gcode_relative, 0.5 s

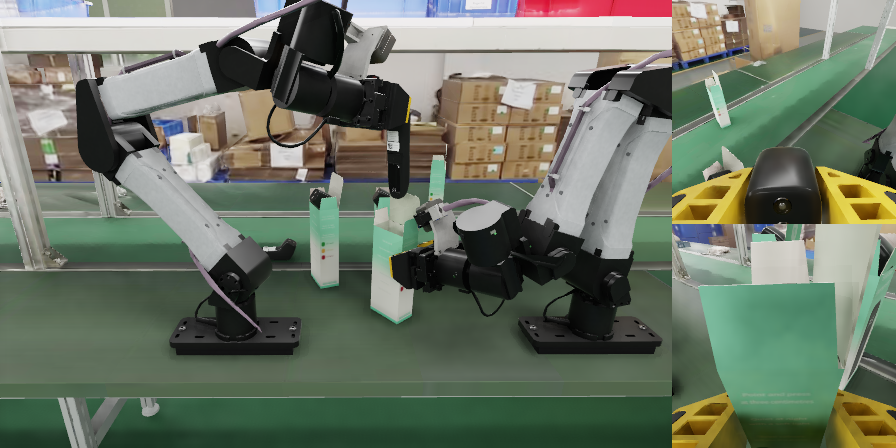R 67 10 120, 75 63 -18, 64 -76 2, 39. L 64 41 358, 62 -75 -22, -76 -64 4, 34. Camera -581 126 420, 94 0 -35, 0 -100 0

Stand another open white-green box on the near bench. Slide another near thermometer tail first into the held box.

T1 G91 G1 X-0.2 Y0.2 Z-0.5 A0.4 B0.4 C-0.2 S37.9
T2 G91 G1 X2.3 Y-7.6 Z-11.7 A0.0 B-0.1 C0.0 S0.0
